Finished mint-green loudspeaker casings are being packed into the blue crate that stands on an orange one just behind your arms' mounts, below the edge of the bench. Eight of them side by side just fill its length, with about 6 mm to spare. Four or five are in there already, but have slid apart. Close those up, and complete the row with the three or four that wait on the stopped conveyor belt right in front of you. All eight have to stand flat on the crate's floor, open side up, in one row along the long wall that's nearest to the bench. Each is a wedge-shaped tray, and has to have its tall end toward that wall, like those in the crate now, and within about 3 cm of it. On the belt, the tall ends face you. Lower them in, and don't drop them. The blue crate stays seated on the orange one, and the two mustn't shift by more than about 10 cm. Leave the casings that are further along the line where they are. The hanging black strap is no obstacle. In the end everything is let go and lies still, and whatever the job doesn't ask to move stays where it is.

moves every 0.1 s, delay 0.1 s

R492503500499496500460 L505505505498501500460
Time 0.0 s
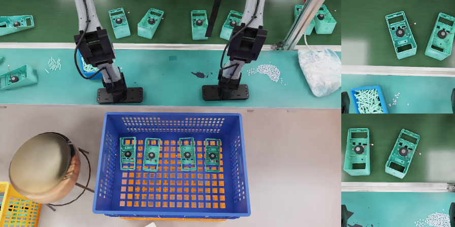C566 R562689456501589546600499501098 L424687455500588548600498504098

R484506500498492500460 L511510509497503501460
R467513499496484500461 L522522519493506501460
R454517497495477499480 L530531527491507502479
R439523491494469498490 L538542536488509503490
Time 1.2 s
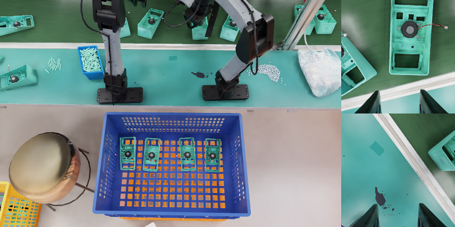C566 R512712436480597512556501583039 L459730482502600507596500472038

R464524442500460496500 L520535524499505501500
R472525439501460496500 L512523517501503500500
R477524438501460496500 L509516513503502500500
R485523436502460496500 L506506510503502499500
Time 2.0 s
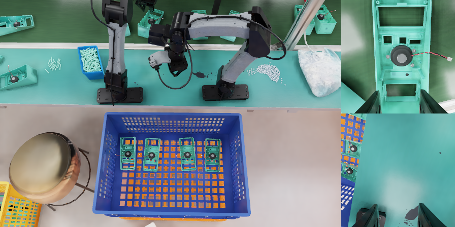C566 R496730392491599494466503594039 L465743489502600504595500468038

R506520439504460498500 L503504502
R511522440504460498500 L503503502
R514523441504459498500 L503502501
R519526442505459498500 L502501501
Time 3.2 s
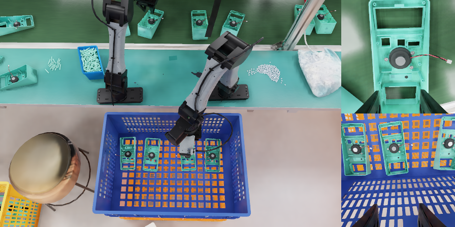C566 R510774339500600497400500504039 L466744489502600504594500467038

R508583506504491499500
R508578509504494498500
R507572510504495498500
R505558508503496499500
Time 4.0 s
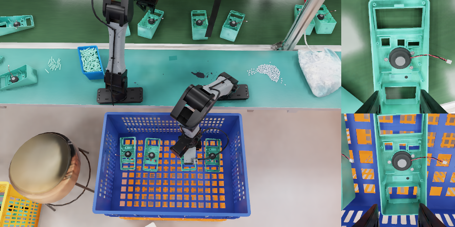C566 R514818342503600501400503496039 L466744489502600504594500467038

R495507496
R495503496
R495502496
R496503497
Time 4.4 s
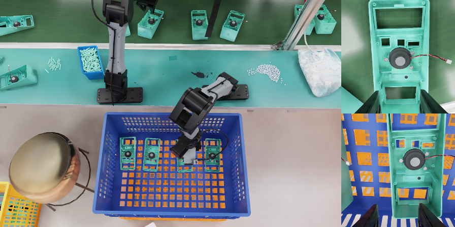C566 R514820342503600501400503495039 L466744489502600504594500467038

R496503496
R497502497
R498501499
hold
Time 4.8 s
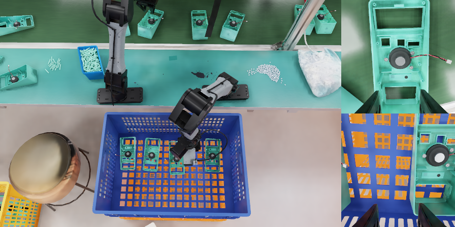C566 R513820341502600501400502494039 L466744489502600504594500467038

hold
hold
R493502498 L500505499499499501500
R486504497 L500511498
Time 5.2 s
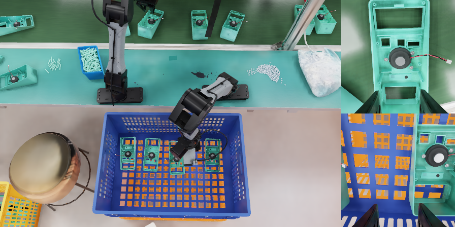C566 R512821341501600501400501493039 L466744489502600504594500467038

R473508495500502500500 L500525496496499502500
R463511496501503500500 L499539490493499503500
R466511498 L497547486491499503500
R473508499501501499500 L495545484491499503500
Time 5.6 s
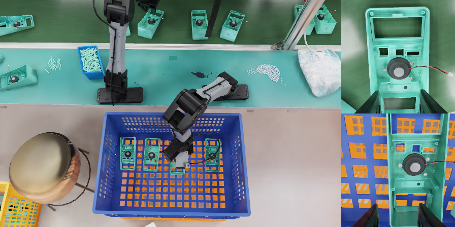C566 R502824338500600499400500496039 L467749491502600505594500467038

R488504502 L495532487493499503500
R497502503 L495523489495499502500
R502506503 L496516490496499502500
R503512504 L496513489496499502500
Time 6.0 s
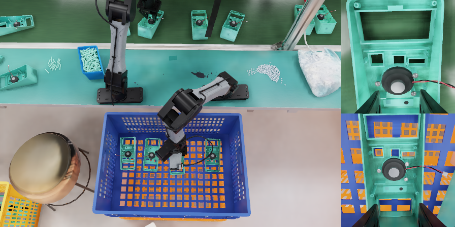C566 R497825337500600499400500496039 L467757490501600502594499467038

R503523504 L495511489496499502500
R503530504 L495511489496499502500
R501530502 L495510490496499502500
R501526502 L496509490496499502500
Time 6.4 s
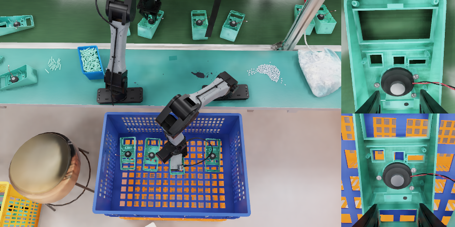C566 R498833338501600501400501496039 L467758489501600502594499467038

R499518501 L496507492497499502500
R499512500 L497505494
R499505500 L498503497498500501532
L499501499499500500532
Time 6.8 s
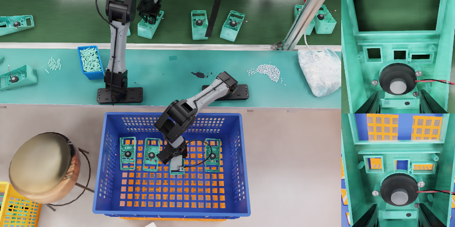C566 R498839338502600501400502496039 L466760487500600499595500468046

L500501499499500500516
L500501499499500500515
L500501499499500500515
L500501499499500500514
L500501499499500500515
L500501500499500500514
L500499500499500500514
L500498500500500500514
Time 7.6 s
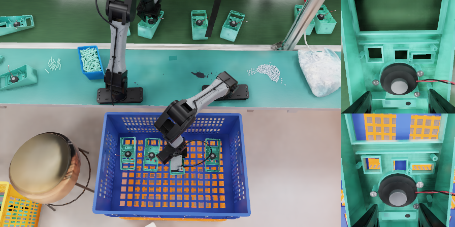C566 R498840338501600501400502496039 L466760487499600499595500468055

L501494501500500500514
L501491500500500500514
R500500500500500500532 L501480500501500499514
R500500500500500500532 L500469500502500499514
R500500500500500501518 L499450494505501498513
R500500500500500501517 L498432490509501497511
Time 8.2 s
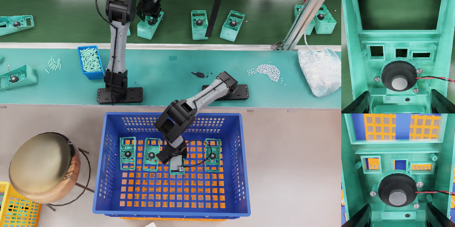C566 R498840338501600501400502496052 L465758485498600496595500468058

R500496500500500500517 L496422484514501495511
R501492500499500500517 L493424475516501495511
R500489500499500500517 L492445469511501496511
R500486500500500500517 L492465470507501497511
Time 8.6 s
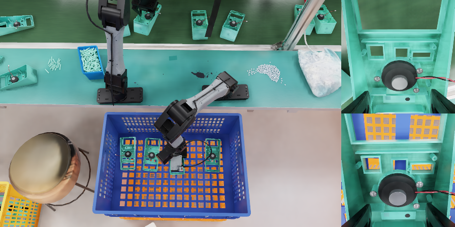C566 R498840338501600501400501496052 L463740478501600504595501468058

R502487502500502500517 L495481480503501498511
R505488505500504501516 L498485490503501498511
R515490509500505500515 L500485498504501498511
R525492513500505499514 L500484499504501498511
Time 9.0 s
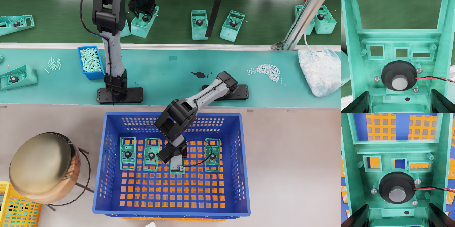C566 R498838338500600499400500497056 L462738472501600504595501468058

R540494517502505498513 L500483499505501498511
R551495521503504497512 L500483499505501498511
R558496518503502496512 L500485499504501498511
R554496511502502498512 L500490500502501498511
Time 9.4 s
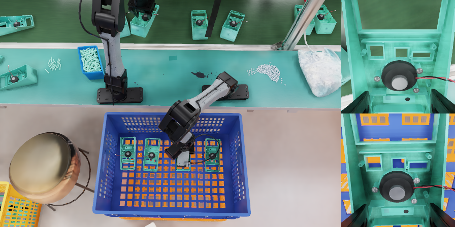C566 R509837343499600499400499500058 L462735472502600507595501468058

R550497505501503499512 L500497500501500499511
R552498506502504498512 L501499501500500500511
R553499509503504498512 L501499500500500500511
R552498509502505498512 L500499501500500500511
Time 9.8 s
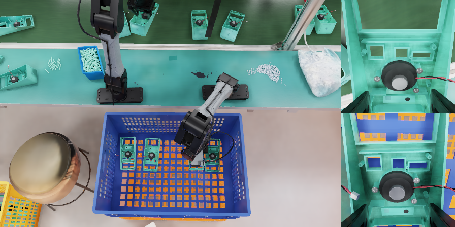C566 R524836343499600499400499497058 L462734472502600508595501468058

R545498509502505498512 L500499501500500500511
R539498511503506498512 L501499501500500500511
R529498510503506498512 L501499502501500500511
R522497509502506499512 L501499502501500500511
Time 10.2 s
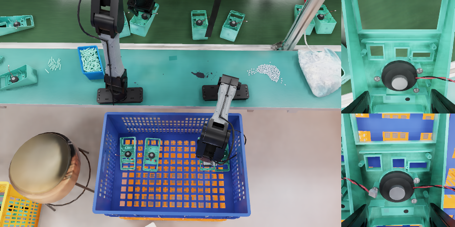C566 R537837343499600499400499497058 L461734472502600508595501468058

R514497508502505499512 L500499502501500499511
R509498508502504499512 L500499502501500500511
R507498508502502498512 L501499502501500500511
R506498507502501498512 L501499502501500500511
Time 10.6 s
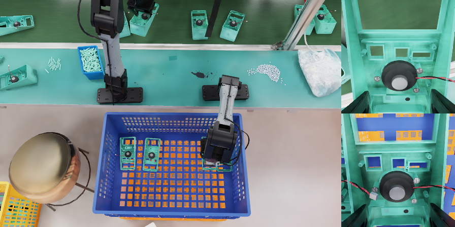C566 R540837343498600499400498501058 L461734472502600508595501468058

R505501507502500498512 L500499502501500500511
R503505506502501498512 L500499502501500499511
R503507506501501498512 L500499502501500500511
R504508503501500498512 L501499501500500500511
R504506503501500498512 L501499501500500500511
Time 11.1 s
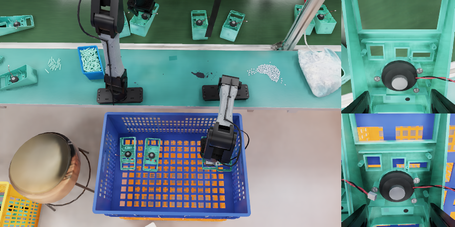C566 R540838344498600500400498501058 L461734472502600508595501468058

R504505503501500498511 L500499501500500500511
R504505504501500498511 L500500501500500500511
R504505504501500498511 L500500501500500500511
R504505504501500498479 L500500501500500500511
R504505504501500498479 L500500500500500500511
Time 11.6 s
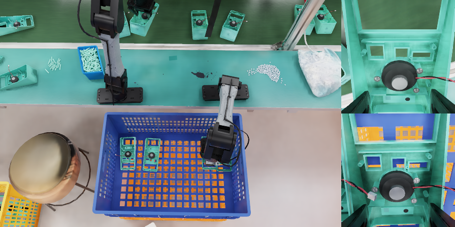C566 R540838344498600500400498501055 L462733472502600508595501468058

R504503503501500498487 L500501500500500500511
R503500498 L500501500500500500511
R502500497 L500501500500500500511
R500500500 L500500500500500500511
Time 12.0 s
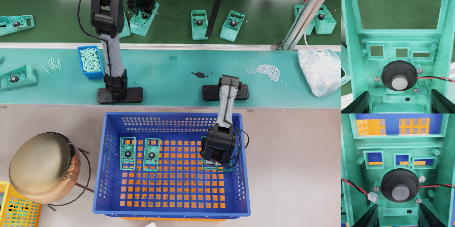C566 R541839346499600501400499501039 L462733472502600509595501468058

R500500500 L500500500500500500511
L500500500500500500511
L500500500500500500511
R499494500 L500500500500500500511
R499488500 L500500500500500500511
R498474500 L500500500500500500511
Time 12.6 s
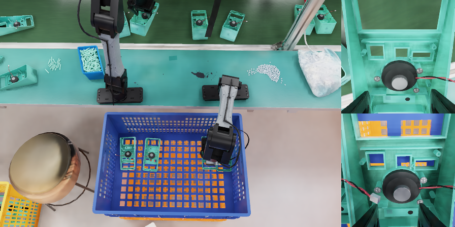C566 R541839346500600501400500501039 L462733472502600509595501468058

R497460498 L500500500500500500511
R496447492 L500500500500500500511
R496440491 L500500500500500500511
R497436492 L500500500500500500511
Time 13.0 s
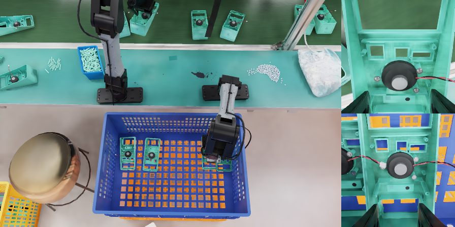C566 R541827346500600502400500502039 L462733472502600509595501468058

R497435491 L500500500500500500511
R497436492497500501500 L500500500500500500511
R497437491496500501500 L500500500500500500511
R498438491496500501500 L500500500500500500511
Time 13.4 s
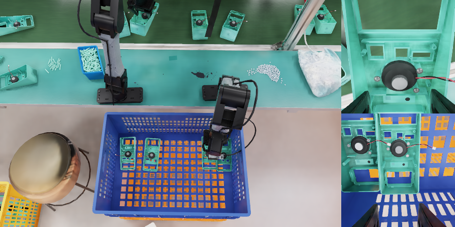C566 R541805346501600504400501502039 L462733472502600509595501468058

R499439492496501501500 L500500500500500500511
R499439491495501501500 L500500500500500500511
R498439489495502502500 L500500500500500500511
R495436485494504502500 L500500500500500500511
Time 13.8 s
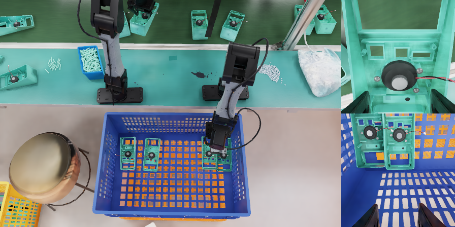C566 R542785347501600506400501502039 L462733472502600509595501468058

R492434485493507502500 L500500500500500500511
R483429488493514502500 L500500500500500500511
R474426491493520503500 L500500500500500500511
R461434497492529503500 L500500500500500500511
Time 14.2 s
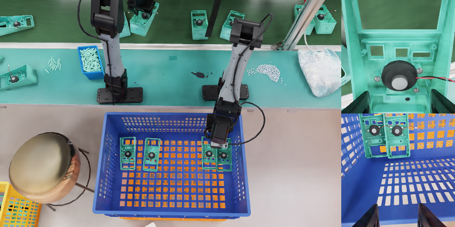C566 R539763347502600506401501511039 L462733472502600509595501468058

R452444504492535504500 L500500500500500500511
R449459515494539504500 L500500500500500500511
R450467520495539504500 L500500500500500500511
R453474528496539504500 L500500500500500500511
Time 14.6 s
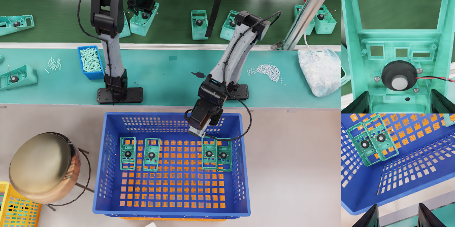C566 R524747350501600501413500549039 L462733472502600509595501468058

R454477533496539504500 L500500500500500500511
R458480539497539505500 L500500500500500500511
R461481543497538505500 L500500500500500500511
R466484548498538505500 L500500500500500500511
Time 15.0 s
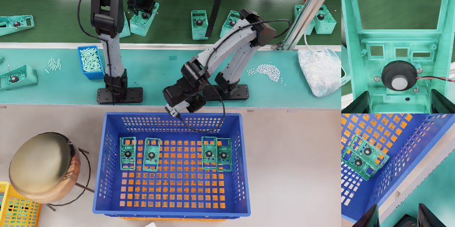C566 R510741363498600499444500583039 L462733472502600509595501468058

R469485552499538505500 L500500500500500500511
R475486556500539504500 L500500500500500500511
R479487559500539504500 L500500500500500500511
R485490562501539503500 L500500500500500500511
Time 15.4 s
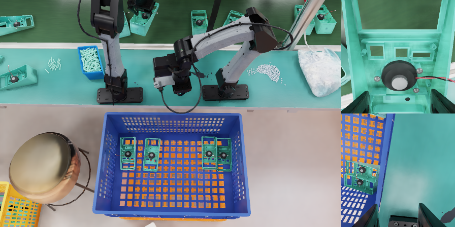C566 R500738381494600499487500599039 L462733472502600509595501468058

R490491565501539502500 L500500500500500500511
R496491567501539502500 L500500500500500500511
R500491570502539502500 L500500500500500500511
R506492572502538501500 L500500500500500500511
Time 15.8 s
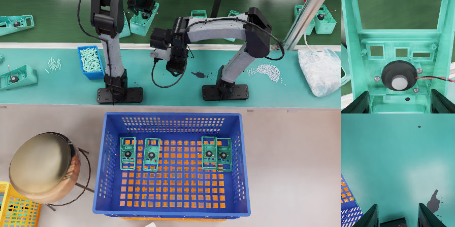C566 R498737403494600502532501595039 L462733472502600509595501468058

R511492574502538501500 L500500500500500500511
R519492575502538501500 L500500500500500500511
R524492576503539501500 L500500500500500500511
R533492575503538501500 L500500500500500500511
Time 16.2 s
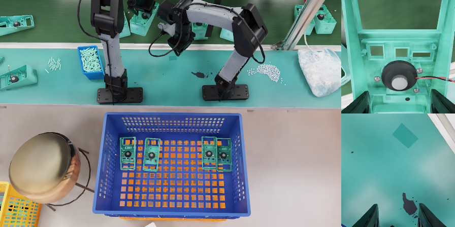C566 R504736427495600504571501571039 L462733472502600509595501468058

R539493575503538500500 L500500500500500500511
R548493571502537500500 L505499493500503500511
R554494568502536499500 L511499486500507500511
R562495560502535499500 L522498469500515500511
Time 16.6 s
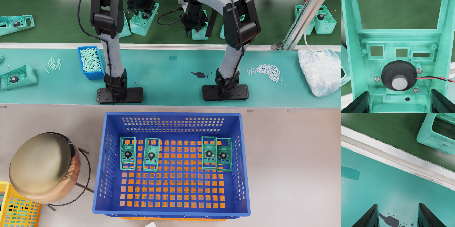C566 R518735451497600505594501533039 L462733472502600509594501467058

R566497555501534499500 L530497454499522500511
R571499548501532498500 L537497437499530500511
R574502543500531498500 L540498428498536500511
R571506535500528498500 L537500423498540501511
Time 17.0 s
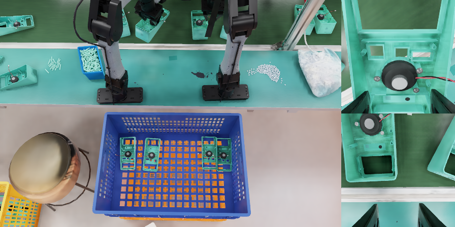C566 R540736469499600506600501494039 L473731458505599510583501445058

R567508530500525498500 L532502424497542501511
R554512524500519498500 L525505426497542502511
R544514523501514498500 L520506428496542503511
R528513518502509498500 L516507431496542504511
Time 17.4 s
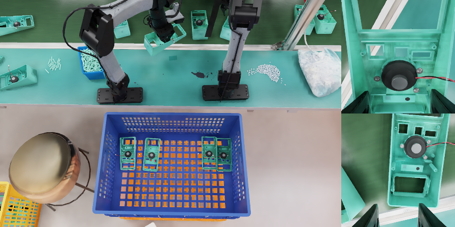C566 R560741478500600504595501468039 L485729435509599508550502413058

R518510515502505498500 L513508434496542504511
R510504509501503498500 L511509436497541504511
R508499507501502498500 L509510438497542505511
R507496506502501498500 L508511440497542505511
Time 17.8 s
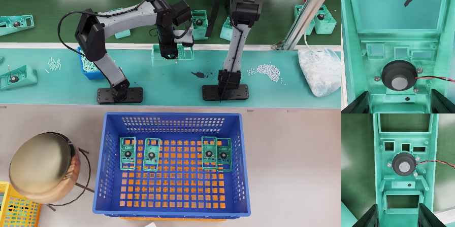C566 R565745481500600503593501463039 L493728414511599503506503400058

R507496505502501498500 L507512441498542506511
R507496504502501498500 L508512441498541506511
R507496504502501498500 L509514441499541507511
R506496504 L512516441500541508511
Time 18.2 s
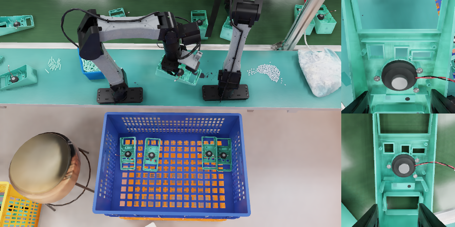C566 R565745481500600504593501463039 L498729395510599499460503408058

R504497503 L516517441501541508511
R503499501 L522517438502541506511
R502500500 L525519435503541505511
L527529432504540504511
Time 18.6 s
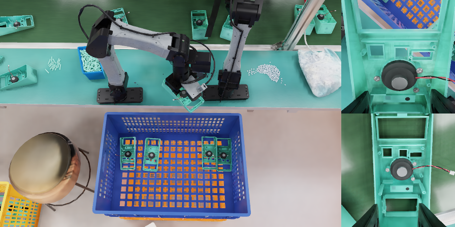C566 R566745482501600505593501462039 L504733374503600497423500436058

L526538432506538504511
L521552439506534504511
L517563446507530503511
L511575462506524503511
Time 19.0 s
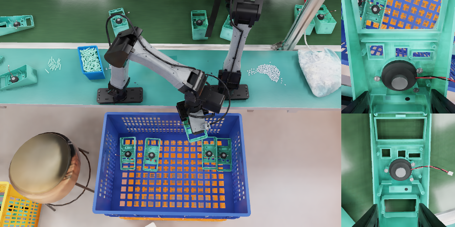C566 R566745482502600505593500462039 L513745349501600499404501473058

L506583472506520503511
L500589487506515505511
L490597498507512507511
L483601507507509508511
